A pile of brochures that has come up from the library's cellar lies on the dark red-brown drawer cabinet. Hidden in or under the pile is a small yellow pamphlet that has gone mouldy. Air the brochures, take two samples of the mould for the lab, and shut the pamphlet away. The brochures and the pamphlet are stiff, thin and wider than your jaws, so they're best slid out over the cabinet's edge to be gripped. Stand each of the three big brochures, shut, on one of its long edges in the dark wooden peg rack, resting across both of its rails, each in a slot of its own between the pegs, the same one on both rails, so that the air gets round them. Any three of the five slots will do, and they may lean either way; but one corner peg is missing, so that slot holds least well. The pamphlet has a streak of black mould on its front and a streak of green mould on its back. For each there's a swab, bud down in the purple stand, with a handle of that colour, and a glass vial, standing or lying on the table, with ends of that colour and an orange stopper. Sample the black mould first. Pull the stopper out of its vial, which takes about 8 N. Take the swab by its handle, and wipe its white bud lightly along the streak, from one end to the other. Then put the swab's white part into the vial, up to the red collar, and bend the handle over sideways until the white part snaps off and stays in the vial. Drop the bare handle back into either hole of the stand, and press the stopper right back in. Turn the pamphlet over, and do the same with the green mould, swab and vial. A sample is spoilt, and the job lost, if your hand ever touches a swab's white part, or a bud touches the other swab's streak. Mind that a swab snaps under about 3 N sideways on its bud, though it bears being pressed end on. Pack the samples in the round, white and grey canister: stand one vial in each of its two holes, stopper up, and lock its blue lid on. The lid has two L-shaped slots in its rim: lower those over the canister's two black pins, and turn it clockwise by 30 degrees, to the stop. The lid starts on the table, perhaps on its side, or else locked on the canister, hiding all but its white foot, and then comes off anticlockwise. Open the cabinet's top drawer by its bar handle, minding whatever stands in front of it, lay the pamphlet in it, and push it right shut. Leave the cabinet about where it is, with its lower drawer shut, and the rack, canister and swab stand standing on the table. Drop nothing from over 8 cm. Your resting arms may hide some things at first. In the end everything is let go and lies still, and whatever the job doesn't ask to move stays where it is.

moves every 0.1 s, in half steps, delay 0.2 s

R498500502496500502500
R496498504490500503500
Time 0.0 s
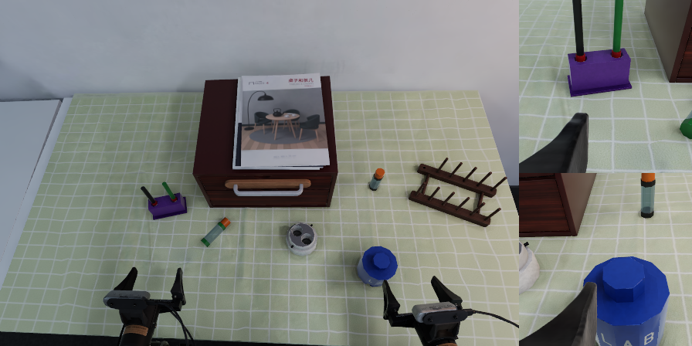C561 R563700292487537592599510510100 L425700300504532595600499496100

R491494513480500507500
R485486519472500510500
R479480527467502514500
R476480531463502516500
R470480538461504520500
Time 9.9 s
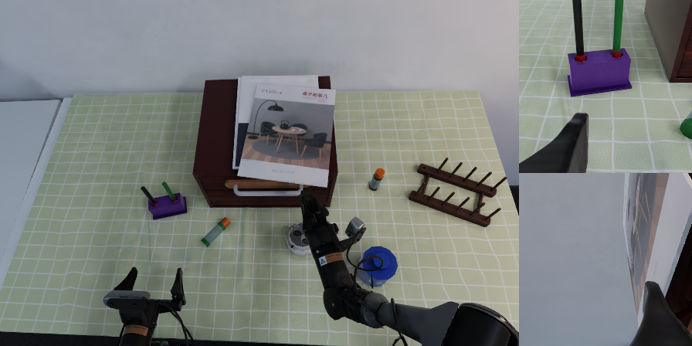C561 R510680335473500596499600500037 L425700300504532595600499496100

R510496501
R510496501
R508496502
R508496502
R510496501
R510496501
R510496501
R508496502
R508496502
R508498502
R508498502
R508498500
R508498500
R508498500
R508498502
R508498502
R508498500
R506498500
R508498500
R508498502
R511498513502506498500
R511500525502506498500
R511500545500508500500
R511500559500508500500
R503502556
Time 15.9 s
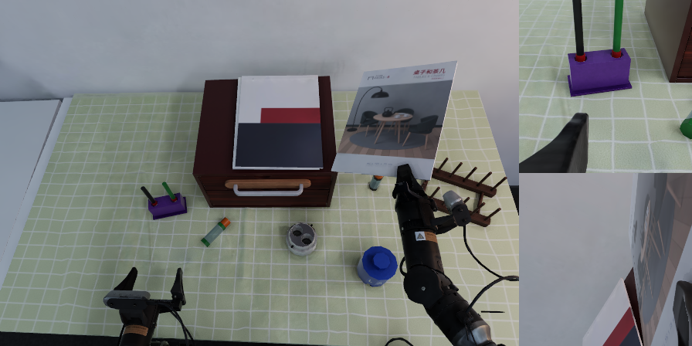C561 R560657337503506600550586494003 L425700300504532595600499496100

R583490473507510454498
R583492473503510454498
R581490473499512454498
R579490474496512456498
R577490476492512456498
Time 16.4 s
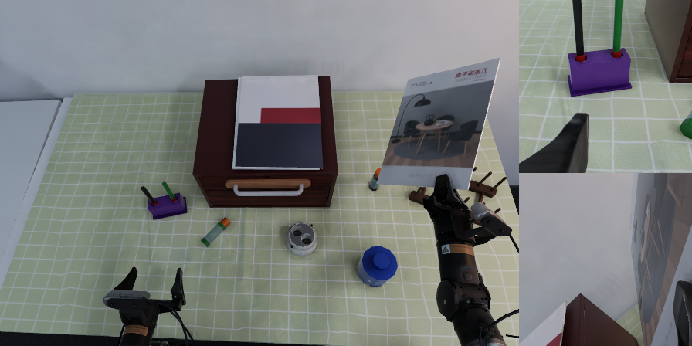C561 R579661333511504599574566489003 L425700300504532595600499496100

R575492476488512459498
R571492478484512461498
R569488480480510463498
R569486482478510463498
R565490484476510467498
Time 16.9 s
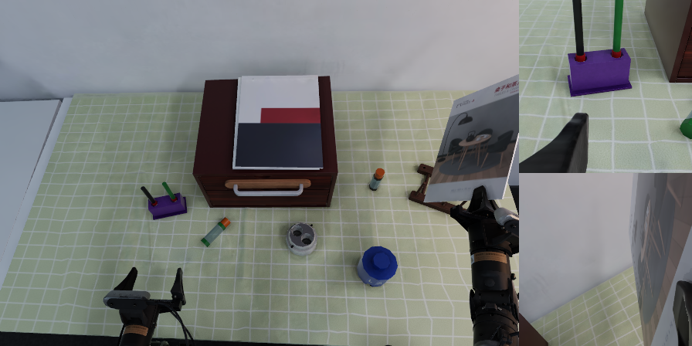C561 R597665328524513596588540473003 L425700300504532595600499496100

R557494487478508471498
R547492489483506479498
R540492492485504483498
R532488494489504487498
R526488497491504488498
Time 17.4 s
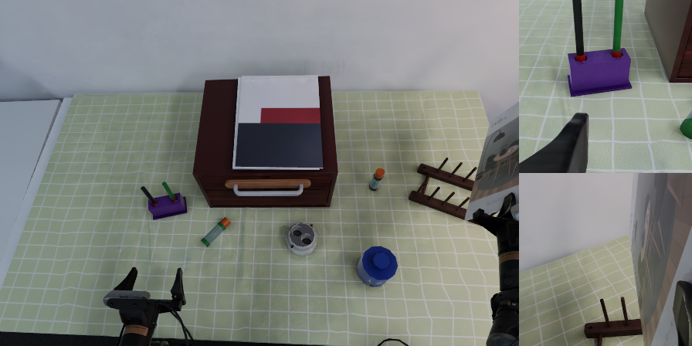C561 R610666325534525591591515462003 L425700300504532595600499496100

R522486497493504490498
R522486497496504492498
R520486497498504494498
R520486497498504492498
R520484497498504492498
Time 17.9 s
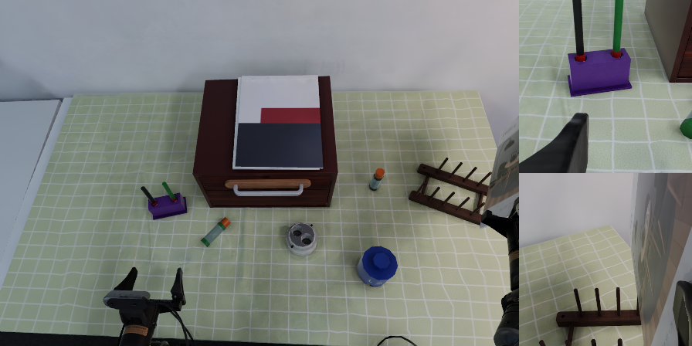C561 R614668324537530588592505460003 L425700300504532595600499496100

R520484497498504492498
R516484497500504496498
R510484499
R508482500
R506482500
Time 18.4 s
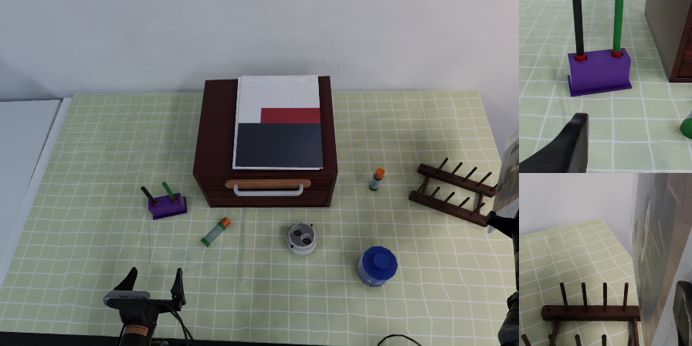C561 R616668323538533586592500460003 L425700300504532595600499496100

R506480500
R506480500
R506480500
R506480500
R506480500
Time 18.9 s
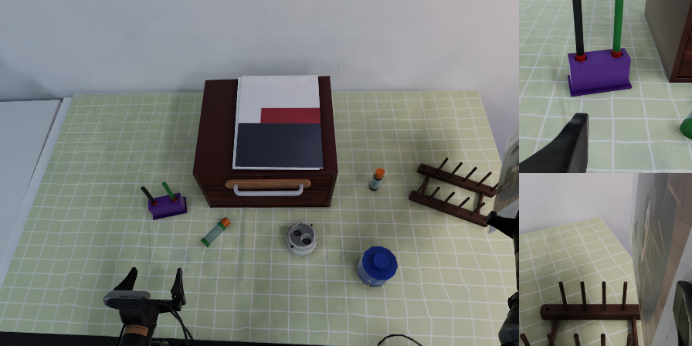C561 R617668323538533586591500460003 L425700300504532595600499496100

R506480500
R506480500
R504482500
R504484500
R502488500
R500490500
R500490500
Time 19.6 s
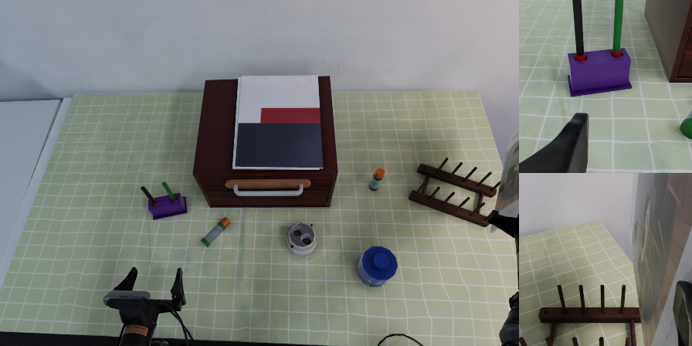C561 R617667323539533586591500459003 L425700300504532595600499496100

R500492500
R500492500
R500492500
R500492500
R500492500
R500492500
R500490500
R500492500
R500492500
R500500500
R502510500502502502498
R502534500500502504498
R504560500496500506498
R504576498494500508498
R502582500497500510498
R504572500501498510498
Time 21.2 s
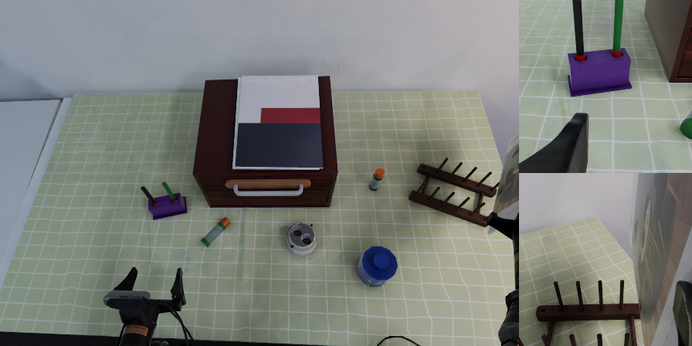C561 R618673323539534585591501458003 L425700300504532595600499496100

R506560500503498510498
R502534500504496506498
R502524500508496508498
R504520498510496507498
R500516500508496508498
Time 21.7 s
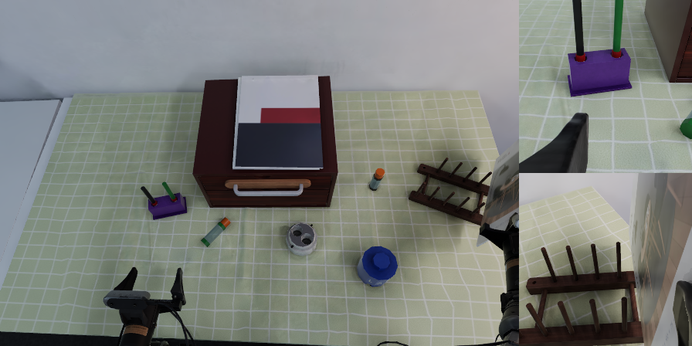C561 R621687322538539584590507457003 L425700300504532595600499496100

R500514500508496508498
R502510500508496508498
R502510498508496508498
R498506498506496506498
R498508498506496506498
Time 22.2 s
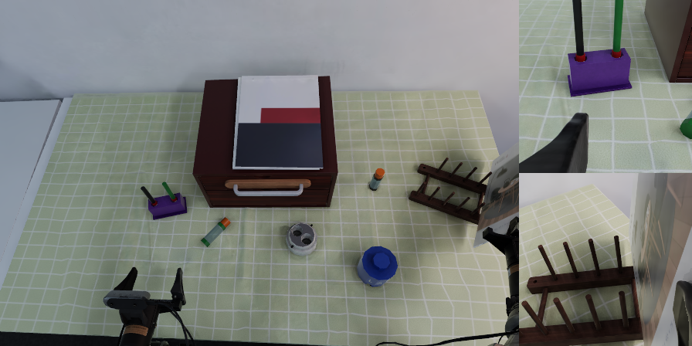C561 R623690321535538585589513457003 L425700300504532595600499496100

R500512496506498508498
R502512496506498508498
R500510496506498508498
R498508496504498506498
R496506498504498504498
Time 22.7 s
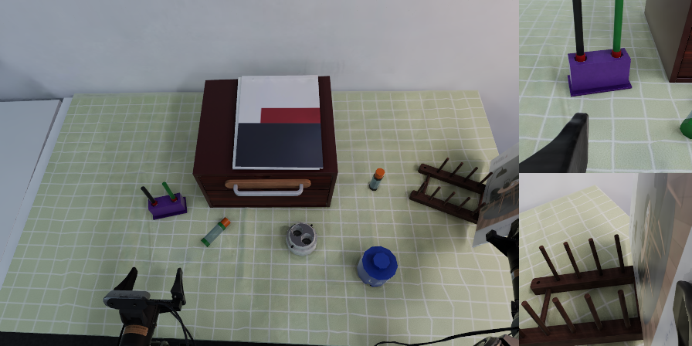C561 R624692321533537587589518458003 L425700300504532595600499496100

R494504498
R494504498
R494504498
R494502498
R494502498
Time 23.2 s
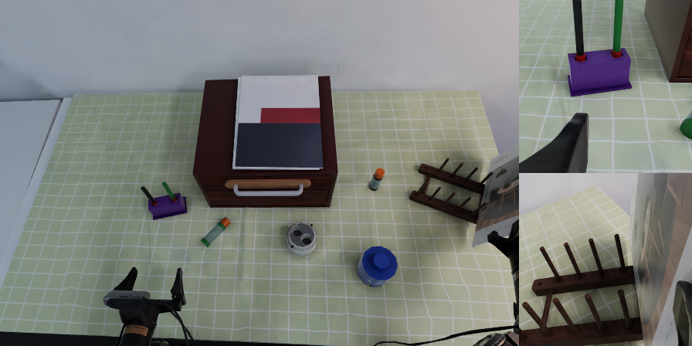C561 R625692321533537587589519459003 L425700300504532595600499496100

R494504498
R492502498
R494502498
R494502498
R494502498
R492502498
R492502498
R492502498
R494502498
R494502498
R494502500
R494502500
R494502500
R494502500
R494502500
R494502500
R494502500
R494502500
R494502500
R494502500500500502520
R494502500500500502520
R494500500500500502513
R496500500
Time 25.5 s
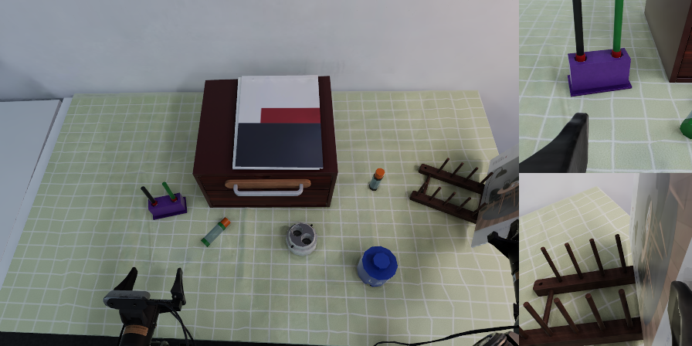C561 R625692320532536587589520459015 L425700300504532595600499496100

R496498498
R494498496
R487498483
R482500471
R467504456
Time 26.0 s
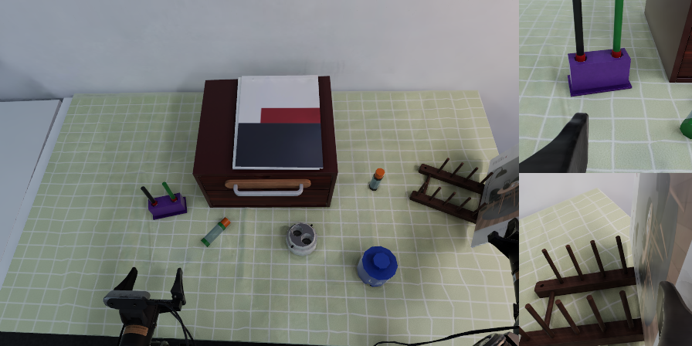C561 R624692320533536588589520459022 L425700300504532595600499496100

R457506448
R436500465500498500540
R421496488502496498540
R442498499502498498540
R448498509500500504540
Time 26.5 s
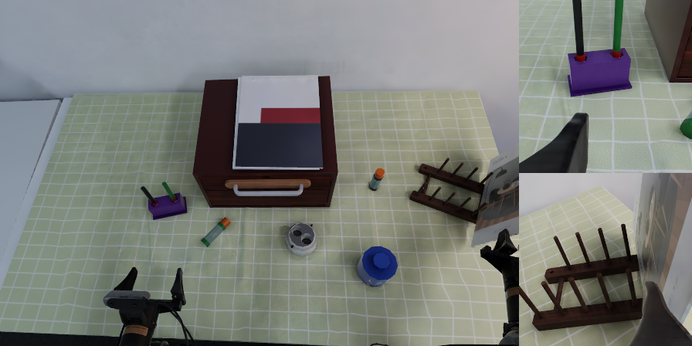C561 R616690313532534588589520460047 L425700300504532595600499496100

R443496519500498506530
R435494524500498508512
R433496526499498514500
R431496526497496518500
R433494526497496518500
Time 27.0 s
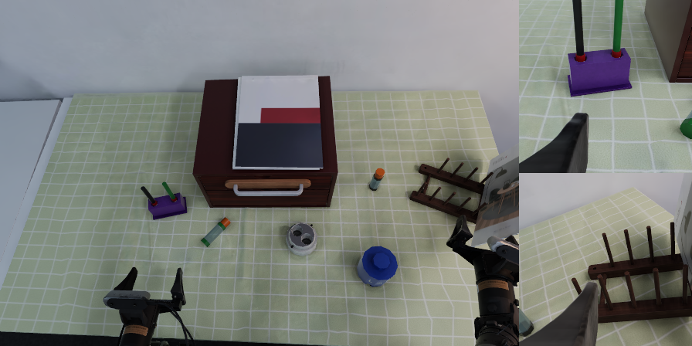C561 R602688317527532591591523465099 L425700300504532595600499496100

R432488530495494522500
R430486530491494527500
R437486528491494525500
R435488526488496529500
R429490528484496533500
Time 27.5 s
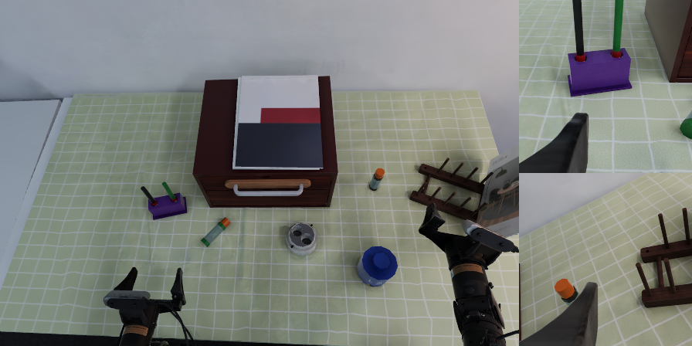C561 R587686324516538591589535470099 L425700300504532595600499496100

R437496524484498529500
R437496526480502529500
R434498530478504531500
R447498525479504525500
R445500523477506525500
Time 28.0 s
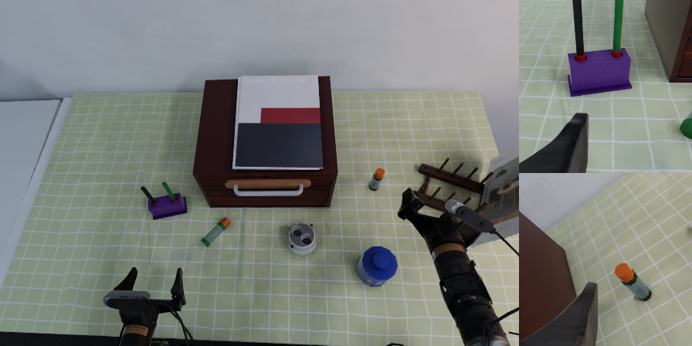C561 R572682330504547588581550469099 L425700300504532595600499496100

R437496526475504525500
R447500519477504521500
R445500519475506523500
R437500524469506528500
R425498528466506532500
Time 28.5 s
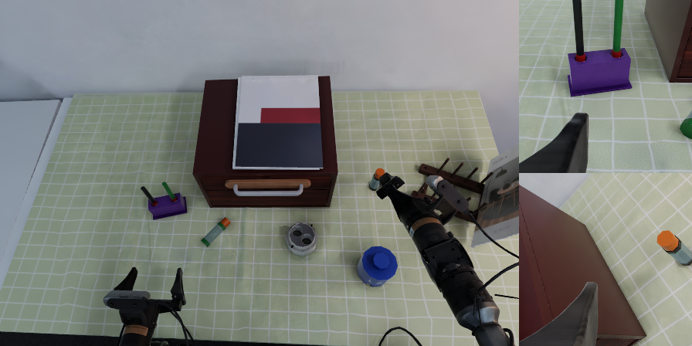C561 R560680336497558581569560460099 L425700300504532595600499496100

R419500527464504534500
R417506527465502528500
R417510527469500522500
R427512522475500515500
R429514522477502515500
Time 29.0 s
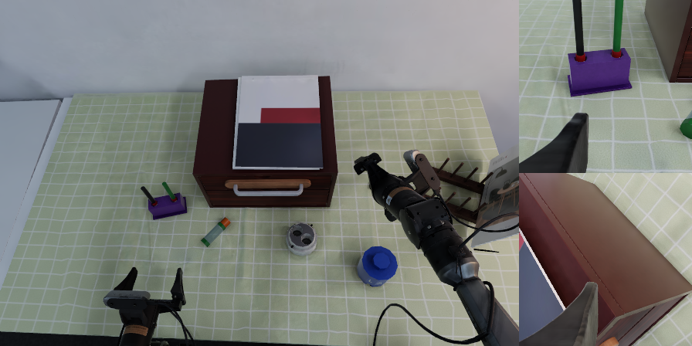C561 R545678344485571568553564445099 L425700300504532595600499496100

R425514524477504513500
R423514524477504513500
R447512513482504509500
R455512511484504507500
R457512510486504505500
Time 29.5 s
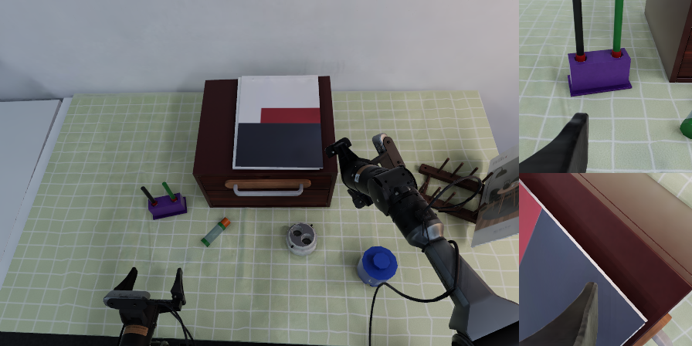C561 R530679351478578559545561435099 L425700300504532595600499496100

R457510512486504505500
R460510508488502505500
R470510504490502503500
R476508501490502503500
R480508499492502502500
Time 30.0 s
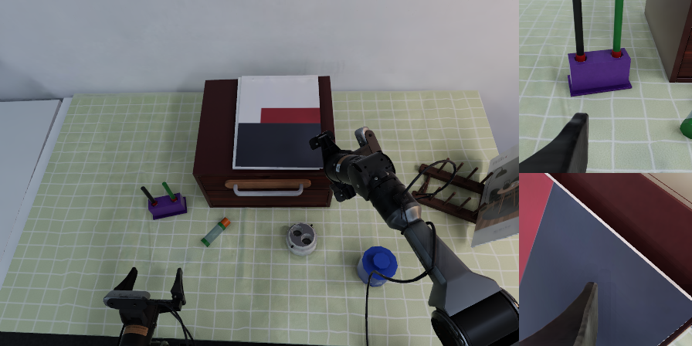C561 R521680354475580554541559431099 L425700300504532595600499496100

R482508499492502502500
R482508499492502500500
R482508499492502500500
R482508499492500500500
R490506497494500498500
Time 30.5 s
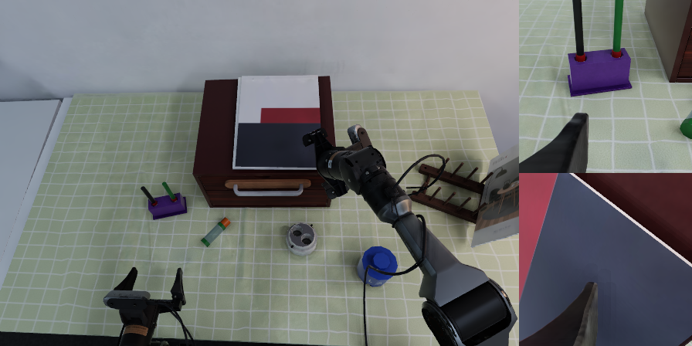C561 R517681356474581553538559428099 L425700300504532595600499496100

R494506494
R498506492
R498506492
R500506492
R500506492
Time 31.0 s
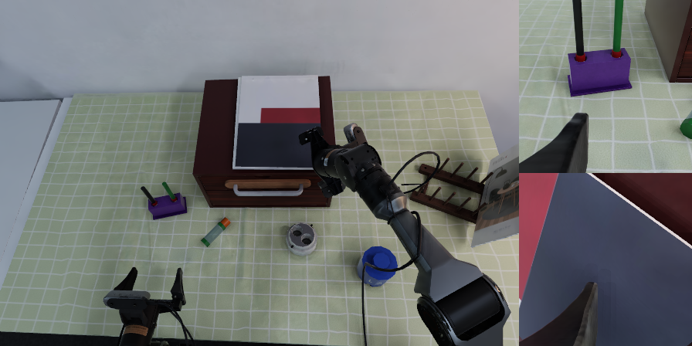C561 R516681357474581552537558428099 L425700300504532595600499496100

R500506492
R500506492
R500506492
R500504494
R500502498
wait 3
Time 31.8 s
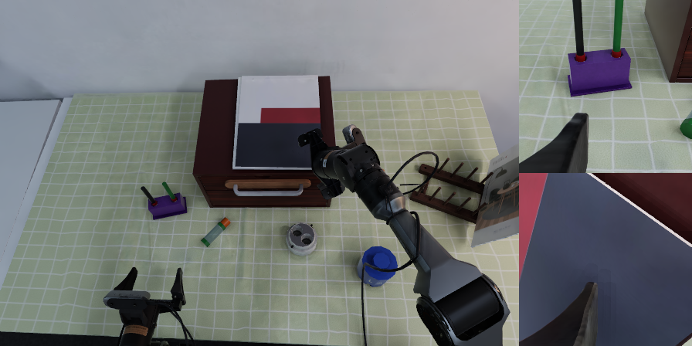C561 R515682356474583550538556426099 L425700300504532595600499496100

R502506498
R502510498
R502522492
R501532490
R501538486496498500500
R503536486496498498500
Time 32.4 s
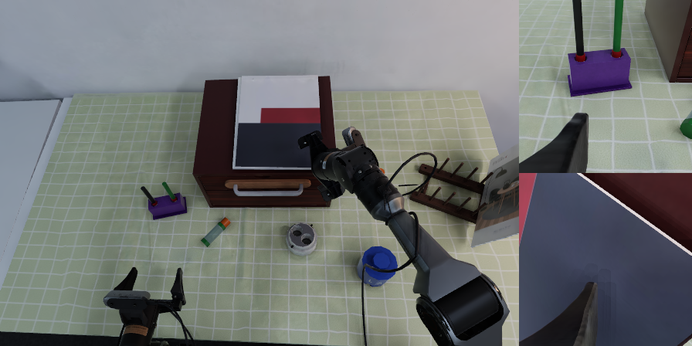C561 R515685355475584549538555426099 L425700300504532595600499496100

R507542482492498496500
R511556475486500493500
R512564471481500491500
R514572469477500489500
R514572469477498489500
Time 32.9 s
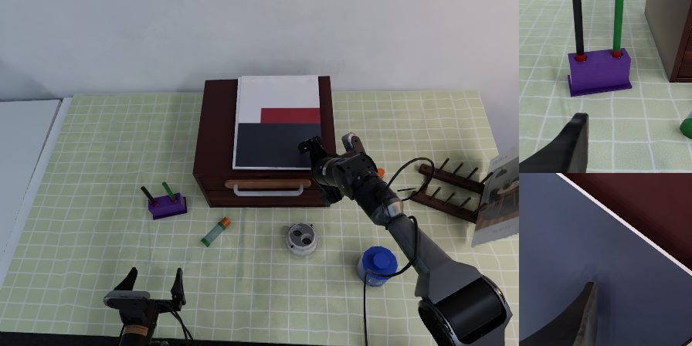C561 R515687355474583550538556427099 L425700300504532595600499496100

R514572469477498489500
R514572463477498489500
R514572459477498489500
R513572445475498487500
R514572433473498487500
R514572419473498487500
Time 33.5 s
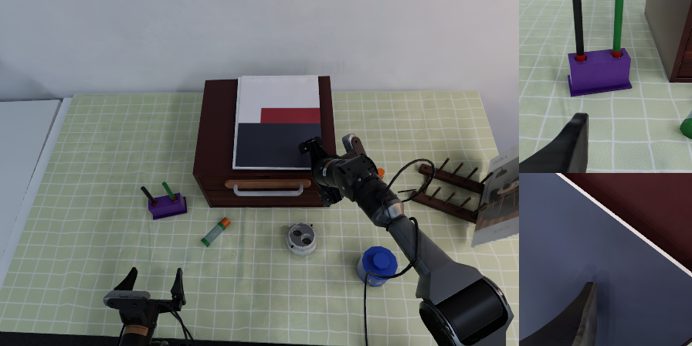C561 R515687355474582551537558427100 L425700300504532595600499496100

R513574409471498486500
R513574407471498486500
R515576405469498484500
R515576405469498484500
R517576405469498484500
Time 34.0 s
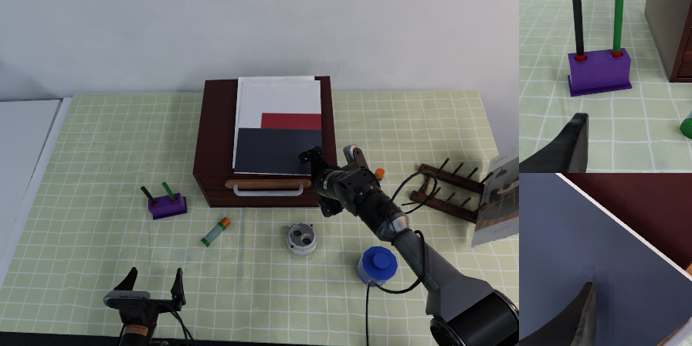C561 R515687347474582551537558427101 L425700300504532595600499496100

R517578413469498484500
R518578423469498484500
R520578435469498484500
R521576441469498484500
R519566447473498483500
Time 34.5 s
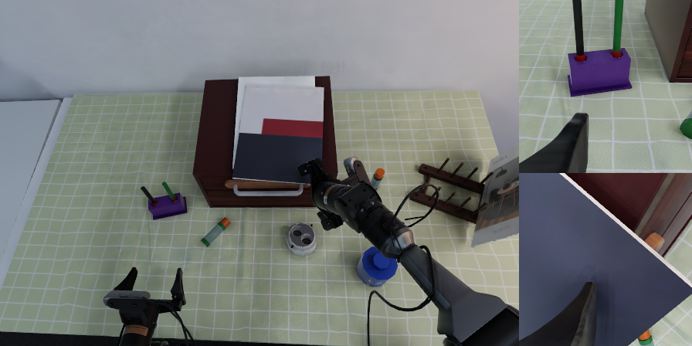C561 R515687340473582551537557427101 L425700300504532595600499496100

R517554453475498485500
R514524463483498489500
R509496475490498493500
R503476486498498502500
R498458498509498512500
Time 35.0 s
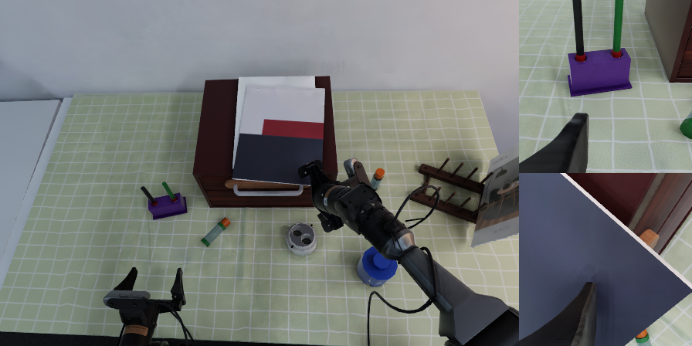C561 R515687339474583550538556426101 L425700300504532595600499496100

R492458504519496523500
R488466505526496533500
R488480503530498536500
R488488503532502538500
R490488503536506536500
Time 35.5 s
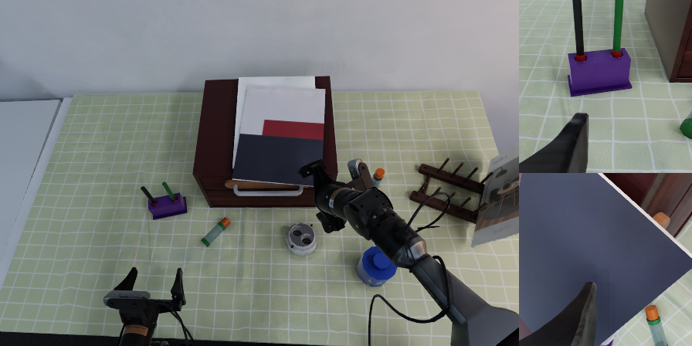C561 R514683338465576554533564431101 L425700300504532595600499496100

R492486502538510536500
R492484502540512534500
R490482501542512532500
R490482501544514528500
R494482500545518524500
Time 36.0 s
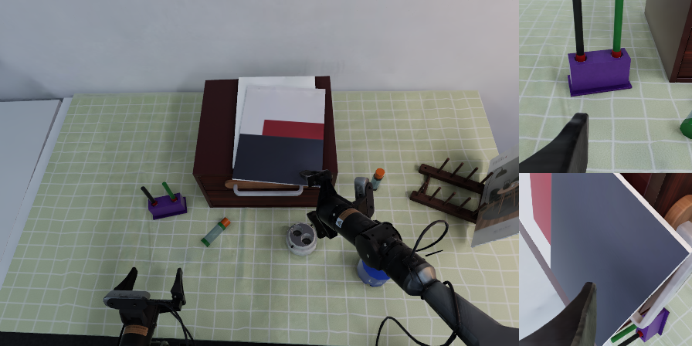C561 R511683337452552571512584446101 L425700300504532595600499496100

R498484502545522518500
R500490502545526510500
R502494502542530502470
R506496502542534496470
R510498501537534490484
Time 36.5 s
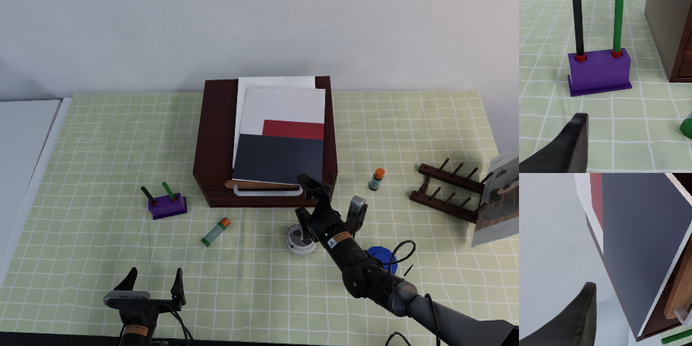C561 R507681337455522587495596473093 L425700300504532595600499496100

R512498501533534486500
R514498501525528489466
R512494501520522491466
R510492501512514495481
R510492501508508496500
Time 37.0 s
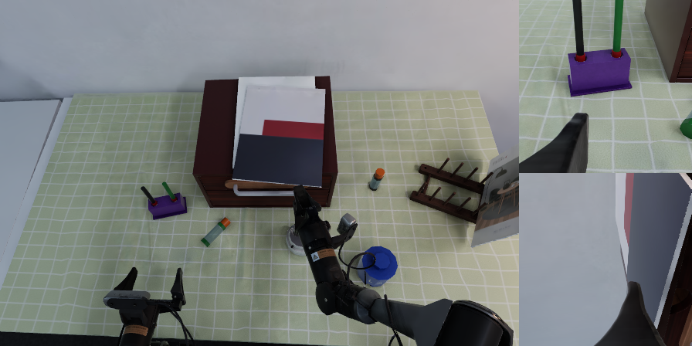C561 R506681337473504596497600495047 L425700300504532595600499496100

R510494501506506496500
R508496502504504498500
R508496502504504498500
R508496502
R508496502
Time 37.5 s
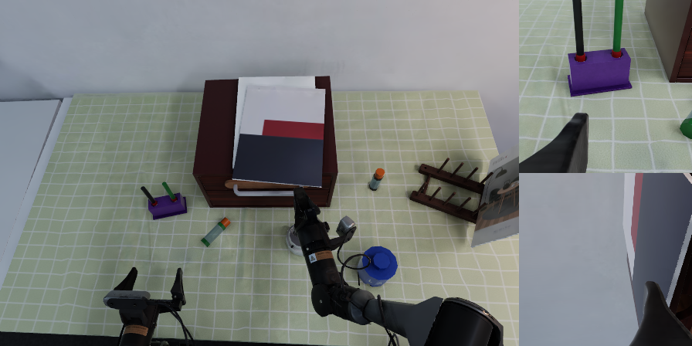C561 R507681337476501597498600499037 L425700300504532595600499496100

R508496502
R508496502
R506498502
R504500500
hold
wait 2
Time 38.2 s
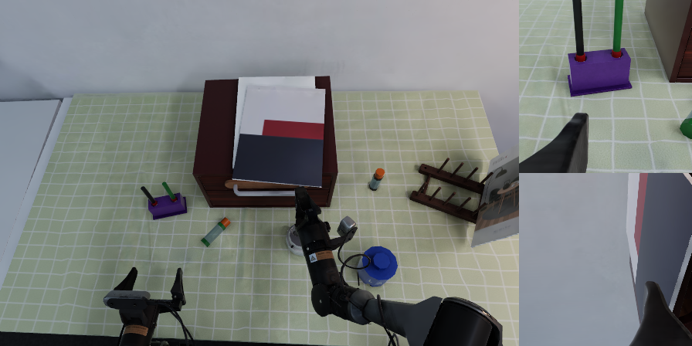C561 R507680337478499597498600500037 L425700300504532595600499496100

R505500510
R507502522500498498500
R508502540502494498500
R505502552502490498500
R497504550500492500500
R490502543498492500500
R491502527
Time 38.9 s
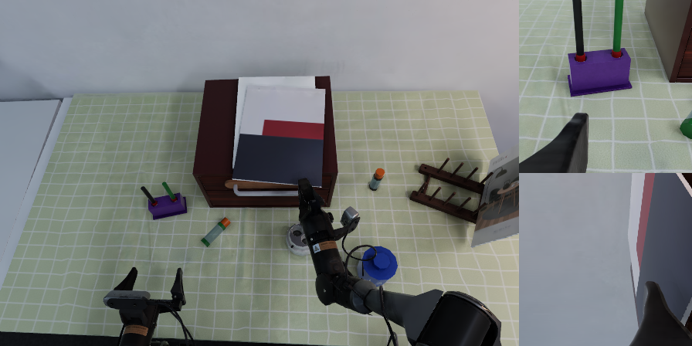C561 R509680343476498597500600502037 L425700300504532595600499496100

R493502516
R494502508
R496502506
R498502504498498502464
R498502504498498502464
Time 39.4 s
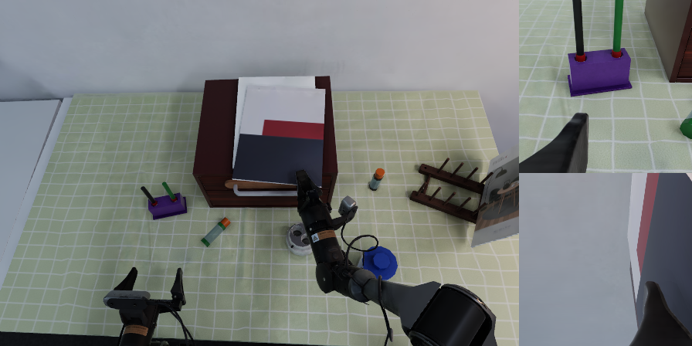C561 R508681347474499597501600502037 L425700300504532595600499496100

R498502502498498502480
R498504502
hold
hold
R498496502
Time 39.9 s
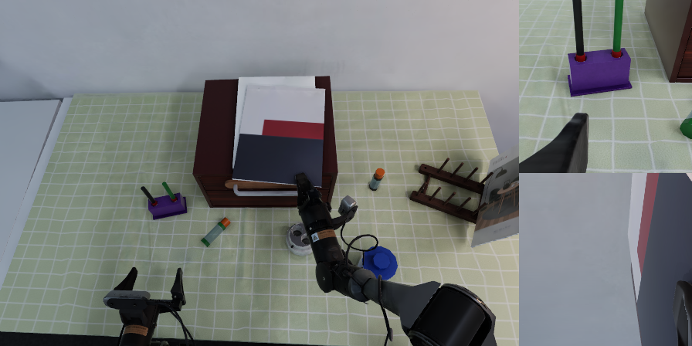C561 R508681347474499597500600501003 L425700300504532595600499496100

R498492502
R500470500
R500448498
R510428495500504496498
R518414493504506492498
R539412490507512482498
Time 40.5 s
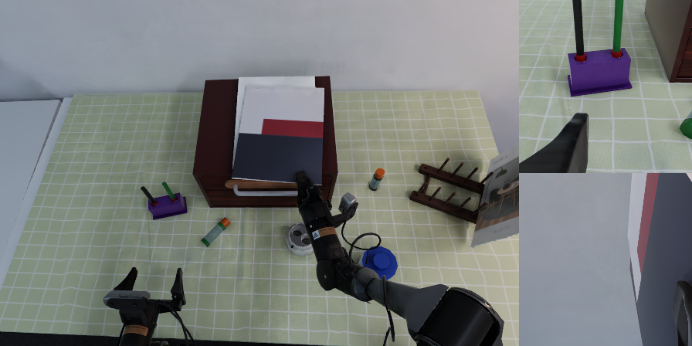C561 R508678348474502596501600499003 L425700300504532595600499496100

R555414489509516473498
R569418488508518467498
R577422486508518464498
R583422485506518462498
R587424485504518462498
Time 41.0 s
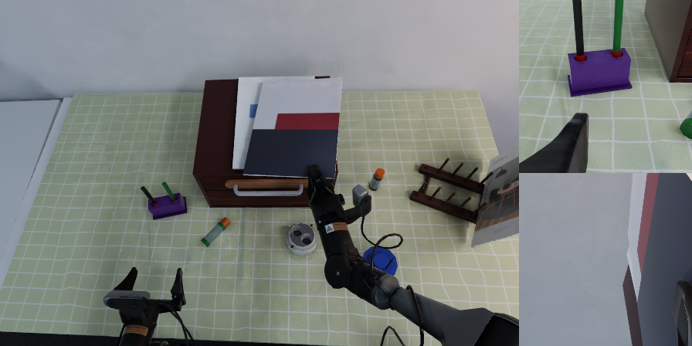C561 R516668346481507598520598497003 L425700300504532595600499496100

R563442488505514474498
R561442489505512474498
R567438486502512470498
R559440489503510476498
R563436486503510474498
